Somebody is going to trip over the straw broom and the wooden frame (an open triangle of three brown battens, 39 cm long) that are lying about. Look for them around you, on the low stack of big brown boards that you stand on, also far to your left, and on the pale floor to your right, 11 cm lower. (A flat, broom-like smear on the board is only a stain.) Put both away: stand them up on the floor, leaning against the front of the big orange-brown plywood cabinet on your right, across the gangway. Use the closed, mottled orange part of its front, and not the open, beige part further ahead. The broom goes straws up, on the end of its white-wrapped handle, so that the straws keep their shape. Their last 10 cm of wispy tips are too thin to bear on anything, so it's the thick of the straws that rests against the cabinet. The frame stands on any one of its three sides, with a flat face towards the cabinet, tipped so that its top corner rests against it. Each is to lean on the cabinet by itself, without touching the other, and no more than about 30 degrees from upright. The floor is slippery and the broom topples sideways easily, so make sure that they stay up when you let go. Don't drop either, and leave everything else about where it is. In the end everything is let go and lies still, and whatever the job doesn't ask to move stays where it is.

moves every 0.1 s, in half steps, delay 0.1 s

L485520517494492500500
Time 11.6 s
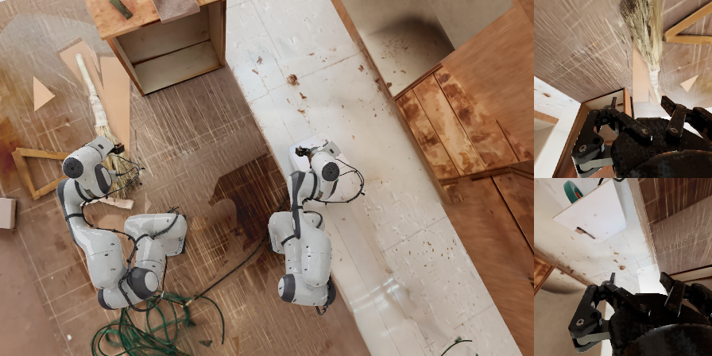C579 R591863343499588548400499498088e576815193 L373863340500589545400500501088e415810199

L471540534488484499500
L462550549486480501500
L466546549488482501500
L467542539488484501500
L465546539488486501500
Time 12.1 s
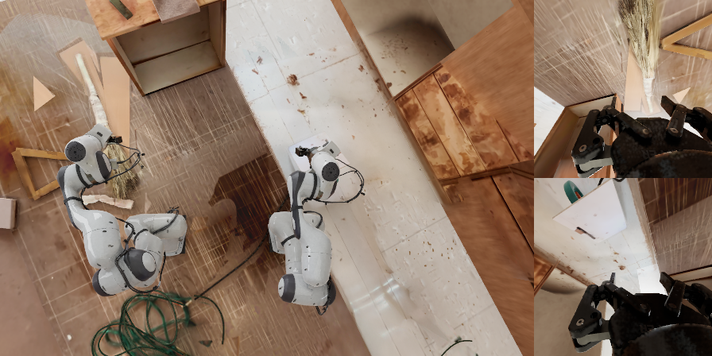C579 R591863343499588548400499498088e576815193 L365874348495593536401499487088e414800215

L466548543490486501500
L468548544490488501500
L467546539492488499500
L467544541492488499500
L467546541494492500500
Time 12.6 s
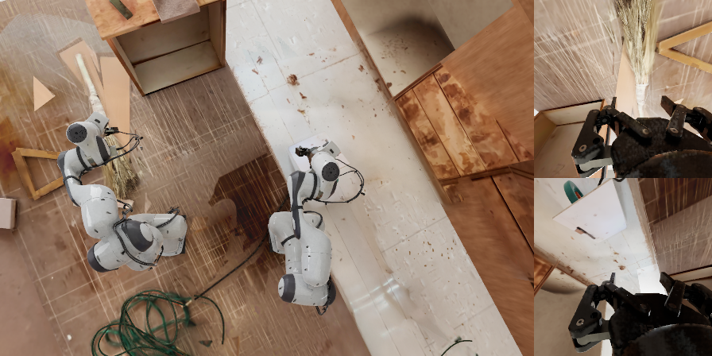C579 R591863343499588548400499498088e576815193 L357887358490596525403497475088e412792237

L467548541494492500500
L465548541496492500500
L463546541498494500500
L464546543498496500500
L463546539498496498500
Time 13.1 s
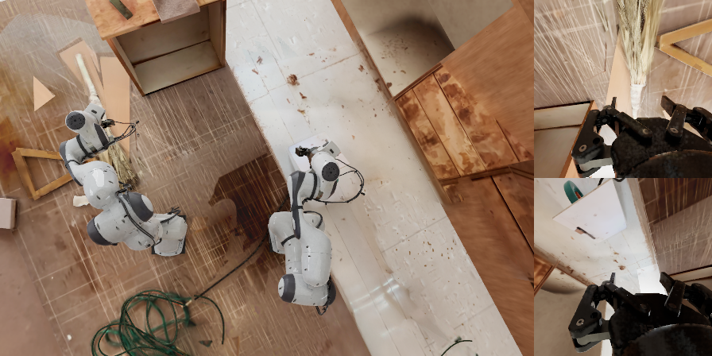C579 R591863343499588548400499498088e576815193 L347900368489597520405496468088e411791260

L465546541500496498500
L465546541502496498500
L463548539
L461548541502498498500
L463548541
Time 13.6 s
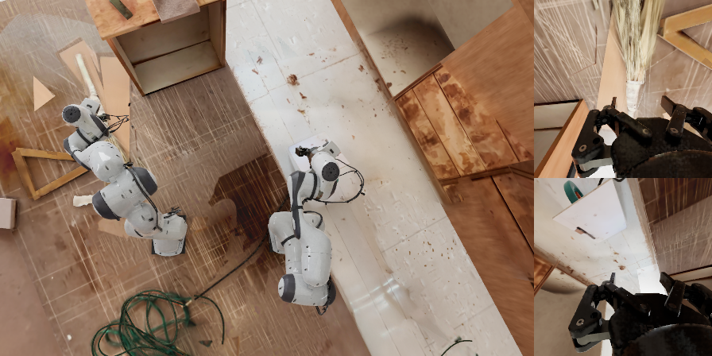C579 R591863343499588548400499498088e576815193 L338912377489597520406497465088e412797282

L467550539504498498500
L473546534
L478540528
L482530525502500498500
L489516517
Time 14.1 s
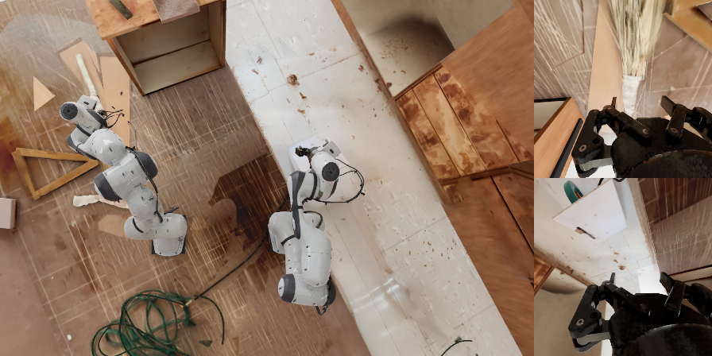C579 R591863343499588548400499498088e576815193 L330924385490597521407498463088e409805297

L493516511
L495516512
L493520511502500498500
L491518511
L493512507
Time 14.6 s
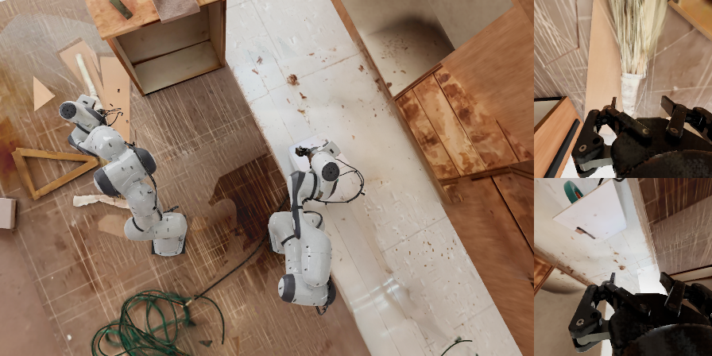C579 R591863343499588548400499498088e576815193 L328928387490597522407499463088e407808301

L495512510
L497514510
L495514510
L498506506
L500502504
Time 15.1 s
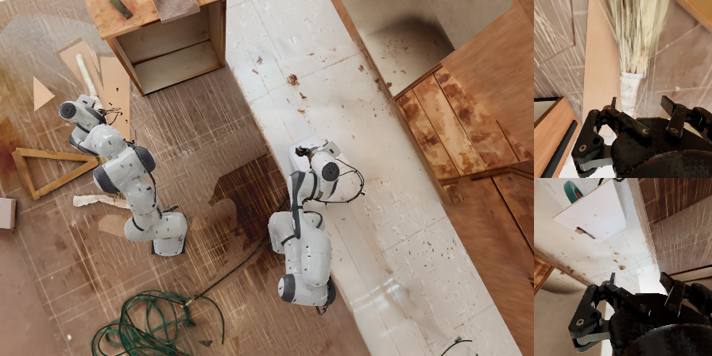C579 R591863343499588548400499498088e576815193 L327931389491597522407500463088e406811304

hold
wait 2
L497530510
L493558515
L486576521502498500500
L490568523
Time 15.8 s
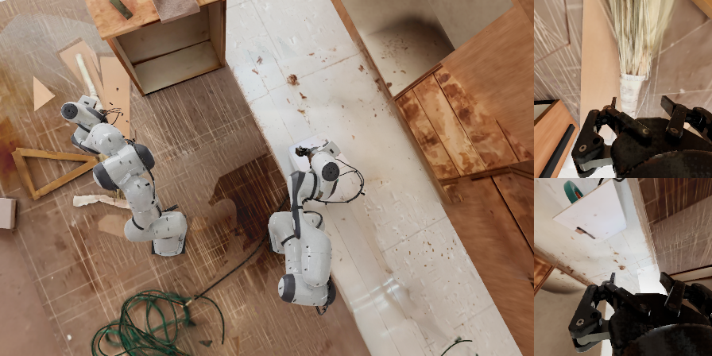C579 R591863343499588548400499498088e576815193 L326939390491597522407500463088e404815307

L494550520
L495542514
L493536511
L495524510
L497518508
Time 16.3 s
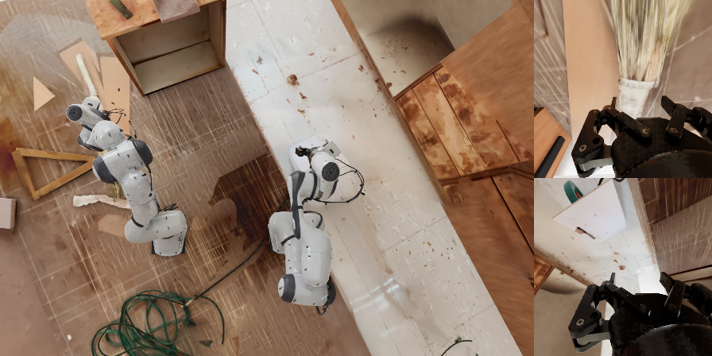C579 R591863343499588548400499498088e576815193 L324952394491597523407500462088e400823314

L500516506
L498518506
L495516508
L497514508
L500510504
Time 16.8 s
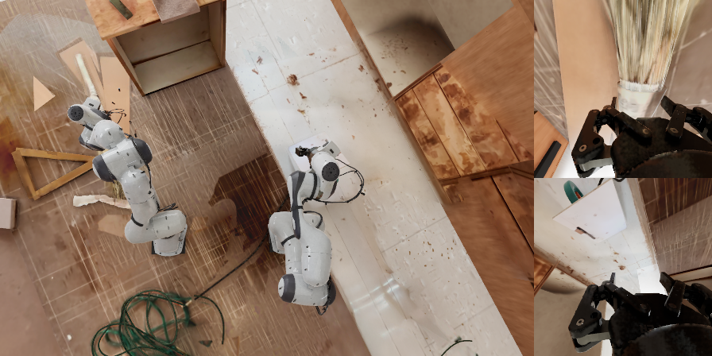C579 R591863343499588548400499498088e576815193 L324956395491597523407500462088e399826315

L500510504
L498510504
L498508504
L498504502
hold
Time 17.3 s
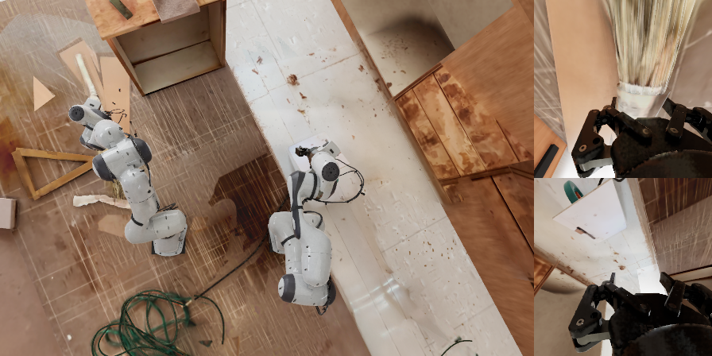C579 R591863343499588548400499498088e576815193 L323958396491597523407500462088e398828316

hold
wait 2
L500500500500500500460
L500500500500500500460
L500500500500500500460
L500502500500500500460
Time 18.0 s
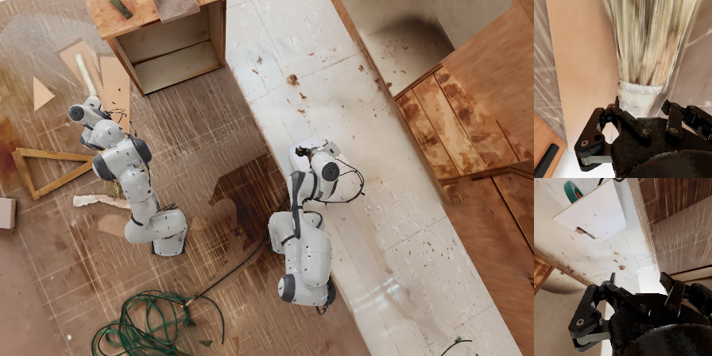C579 R591863343499588548400499498088e576815193 L323958396491597524407500462074e398828316

L500504500500500500460
L500504500500500500460
L500502500500500500460
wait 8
L500472500
L500442500
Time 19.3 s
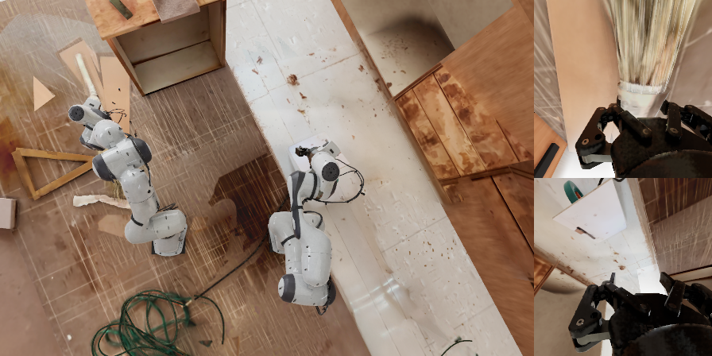C579 R591863343499588548400499498088e576815193 L323958396491597524407500462072e398827316

L500416498
L502412494498490496490
L501424490499480492490
L501426490499478492490
L507422487499476488490
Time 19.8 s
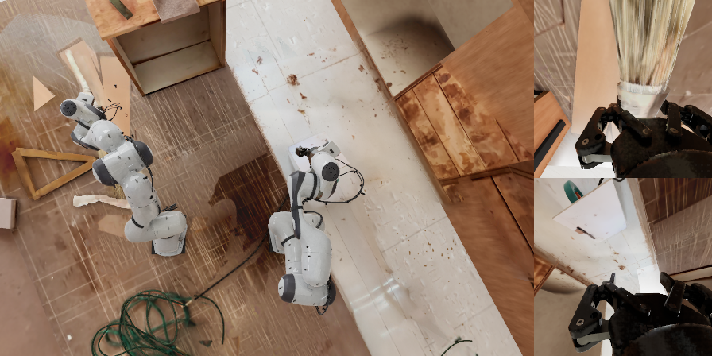C579 R591863343499588548400499498088e576815193 L323940395492597523411504454072e402819310

L512422479499472484490
L518428475497470484490
L524432472497470484490
L534434473497472484490
L535434471497476484490
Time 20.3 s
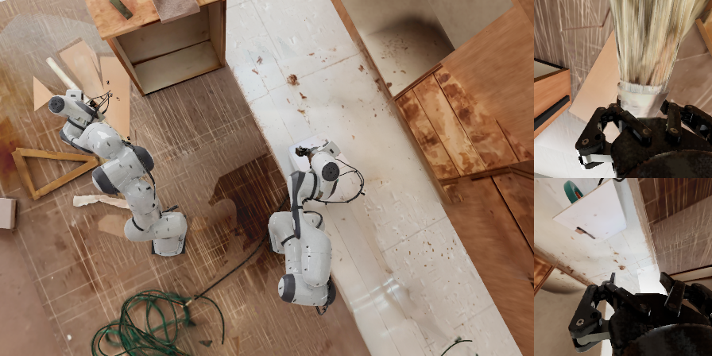C579 R591863343499588548400499498088e576815193 L328923391501598521428516432072e405810302

L537440467495478484490
L541442467495478484490
R491490507500496502500 L547446468497480484490
R483480515502490506500 L549446468497482484490
R476474520501488508500 L549448466495484486490
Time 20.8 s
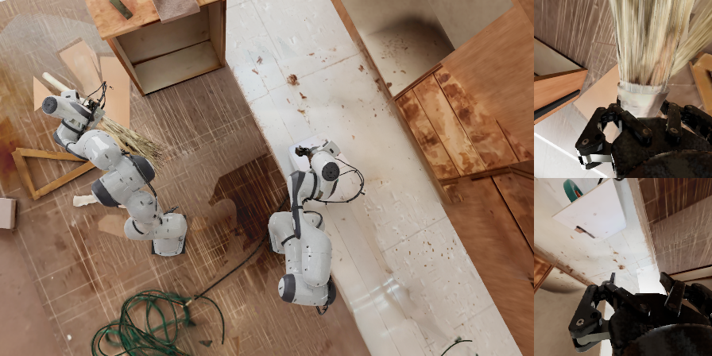C579 R590862344497588548400499497088e577814194 L339909383512597520446523419072e409801290

R461460531503478512500 L561442463493484483490
R444442544505468516500 L576436458494482479490
R446446542505470518500 L572442460495484482490
R459462533503476514500 L559454467495488486490
R464472523505478510500 L556464473495490488490
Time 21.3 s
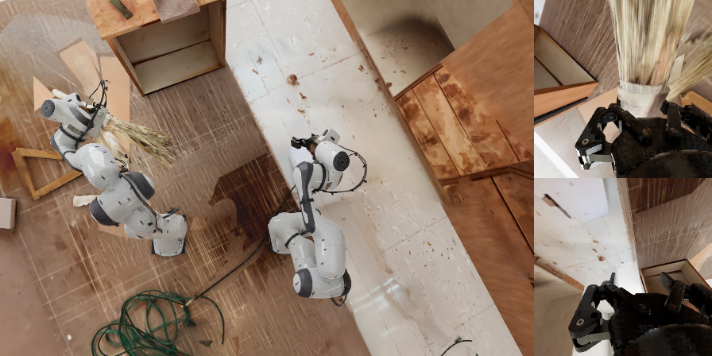C579 R579851353476584548404488475088e590808202 L356896375525595518463527411072e411794274

R462470521507476513500 L560464475495492488490
R464476523507476515500 L560458473495494488490
R464478521507476513500 L558460473495494488490
R464482519507478513500 L560464477495494488490
R465484515507478513500 L562466477495494488490
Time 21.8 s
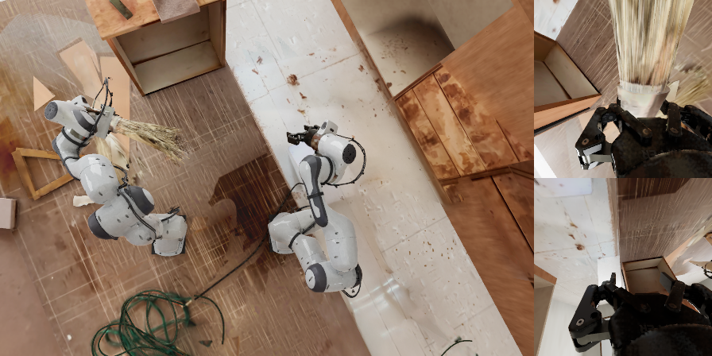C579 R569844358457578546414480454088e600806208 L371887369535592516472526408072e412791262

R469488515509478513500 L562464475493496487490
R469490513509478513500 L560464477495496488490
R467492511509478513500 L564466479495496488490
R467494511509478513500 L564468479495496488490
R467496509511480513500 L566466479493496487490
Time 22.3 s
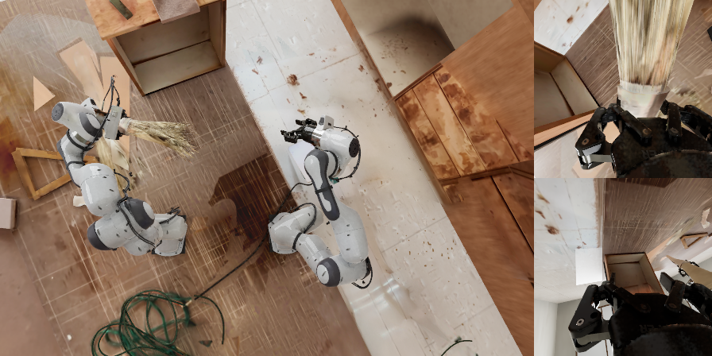C579 R561842361440568542427476436088e610806214 L388880364545589513479525405072e412791252

R469500508511480513500 L566466481495496488490
R469502506511480513500 L566466483495498488490
R468502501511478513500 L566468483495498488490
R466504501513478513500 L565468485495498488490
R468506501513480513500 L567468485495498488490
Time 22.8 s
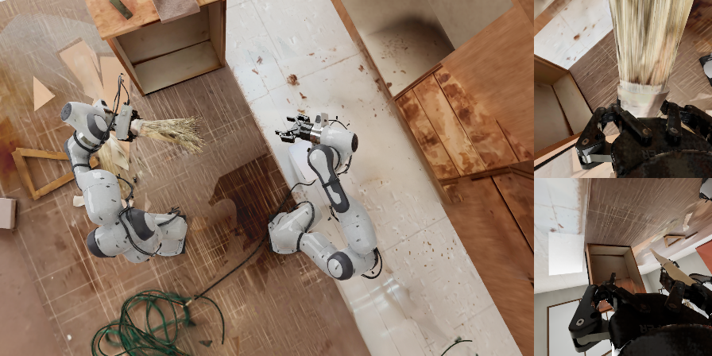C579 R552842362426557535444476421088e620808221 L405872360554584509483521404072e413791245

R468508501511480513500 L568468483493498487490
R466508499511480513500 L565468485493498487490
R464506501511480513500 L565470487495500488490
R462504503513480515500 L567472487495500488490
R462502503513480515500 L567470489493498487490
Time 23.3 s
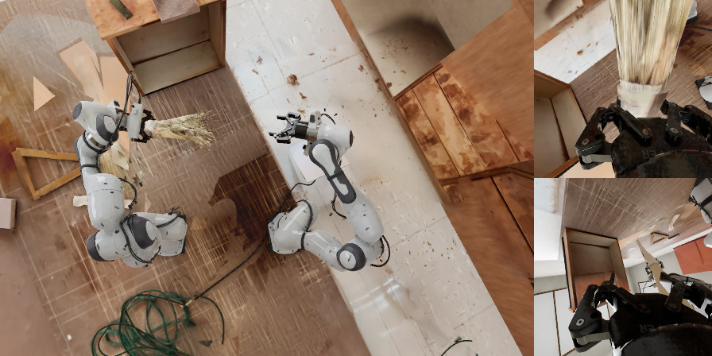C579 R543844362415545525463480409088e630811230 L422865358562578505486518403072e413791241

R459500505511480513500 L567470491493500487490
R457494509509480511500 L567470491493500487490
R455486514509480511500 L567470491493500487490
R457484517507480513500 L567470491495500488490
R477492512503490506500 L567470493493500487490
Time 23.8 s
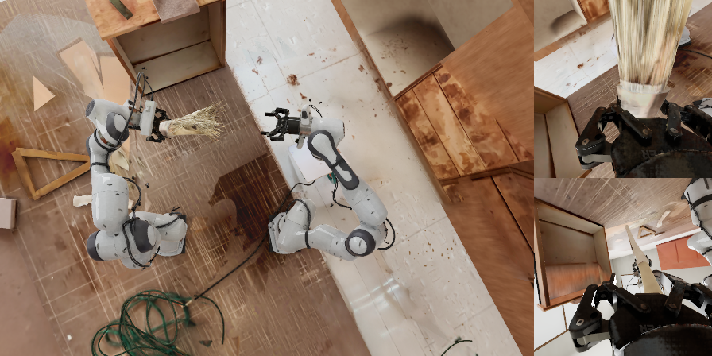C579 R531843363407534512482486403088e637814243 L440859356570571500487513402072e413791240

R496498506 L567472495493500487490
R504500498 L569470496493500489490
R500500496 L566472499493500489490
L566472501493500487490
L566472503491500487490
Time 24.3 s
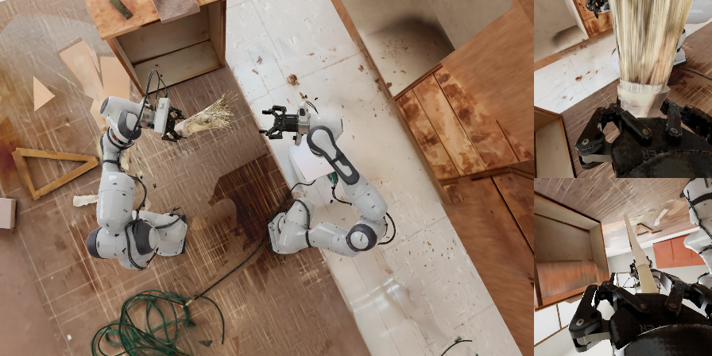C579 R530842364406532510485487402088e638814248 L458853355577563496488508401072e414791240

L568472504491500487490
L568470504493502487490
L566472505493502487490
L566474507491500489490
L567472510491500487490
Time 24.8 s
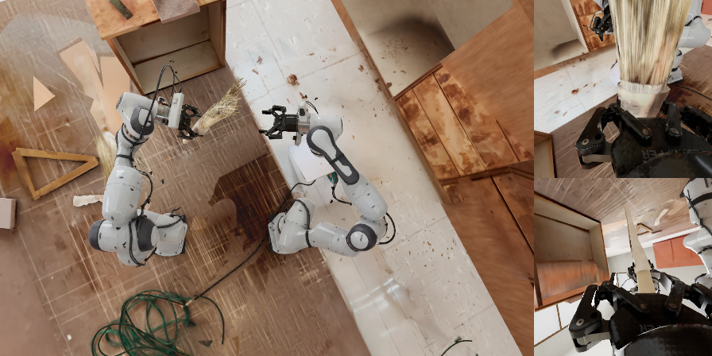C579 R529842364406532510485487402088e638814248 L476848357584554490487502401072e415791245

L567472510493500487490
L565472511491500487490
L565472511491500489490
L565472513491500487490
L565474515491500487490
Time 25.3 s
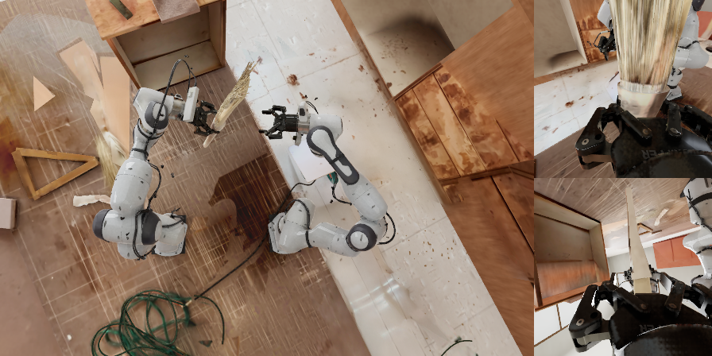C579 R529842364406532510485487402088e638814248 L494842360589544486487495401072e418790252

L561474517491500489490
L553476514493500491490
L539478511495500492490
L527482508495500494490
L523484508494500496490
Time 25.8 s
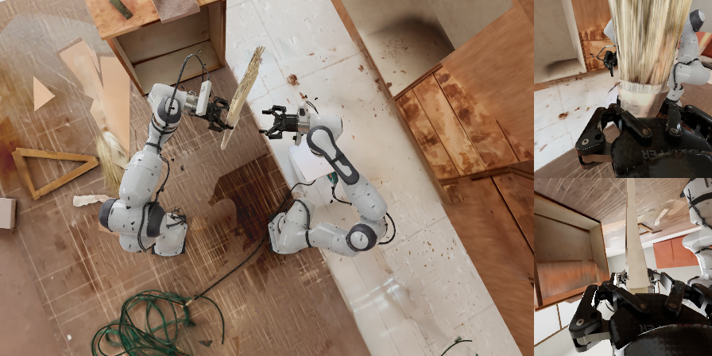C579 R530842364406532510485487402088e638814248 L508839363592535484486490401072e422790260

L522484506496502496490
L518486503
L512486503498500496490
L512486503496500496490
L512488503
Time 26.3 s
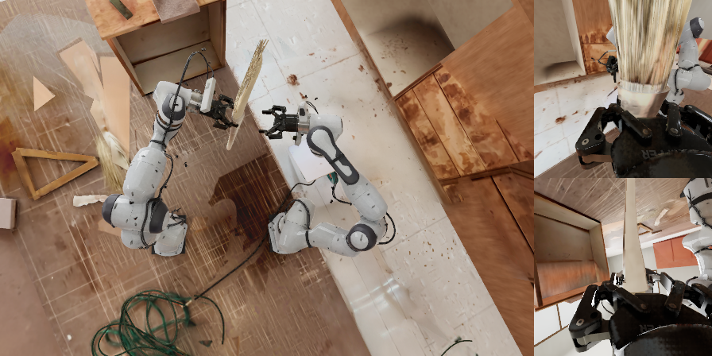C579 R530842364406532510485487402088e638814248 L512837365593532482486487402072e424791263

L508490501
L508486501498500498490
L506486498
L504490498
L502492498
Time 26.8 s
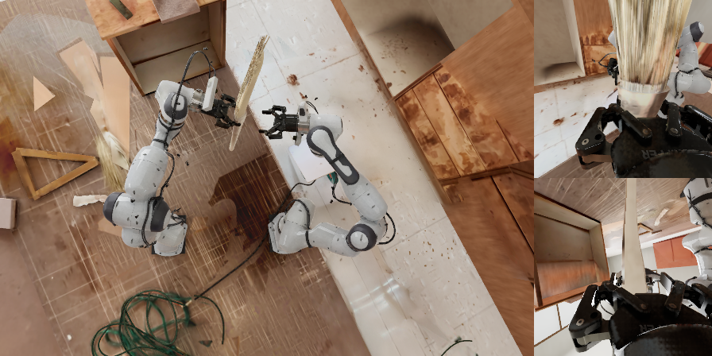C579 R530842364406532510485487402088e638814248 L515836366593531482486486402072e424791264

L500492500
L500490500
L500490500
L498494498
L498496496
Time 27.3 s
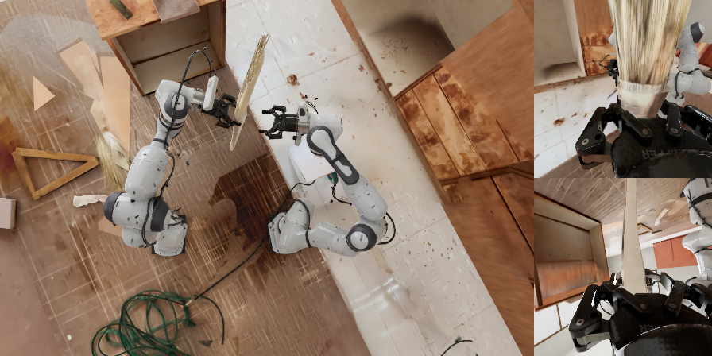C579 R530842364406532510485487402088e638814248 L515836366593531482486486402072e424791264

hold
hold
hold
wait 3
R472512502
R445522506
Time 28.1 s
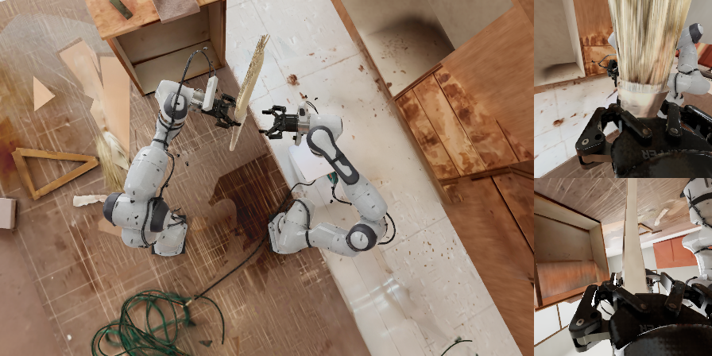C579 R529842364406532510485486402088e638814249 L515835366593531482486486402072e424791264

R425528510500500502500
R433522513
R451518510
R461514507
R467510505
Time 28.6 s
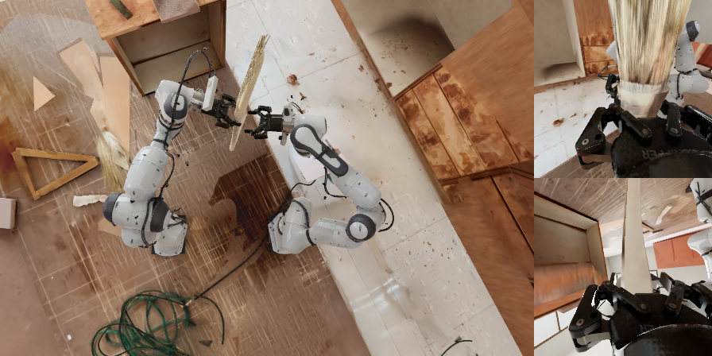C579 R514848366406532510485486402088e636812259 L515835366593531482486486402072e424791264

R475508506
R482508505
R484506505
R484504505
R484504505
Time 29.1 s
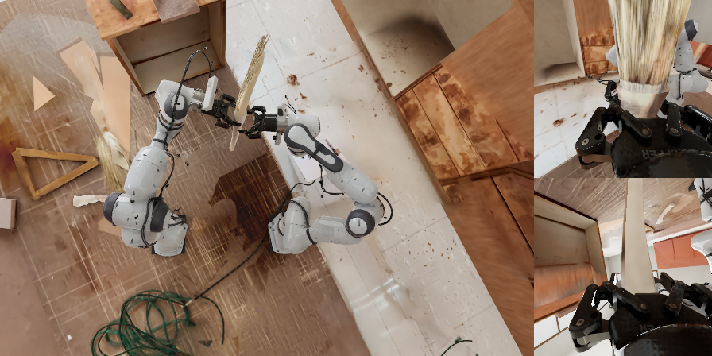C579 R508850366406531510485486402088e635812264 L515835366593531482486486402072e424791264

R486504505
R490504505
R492504505
R490502505
R492502503
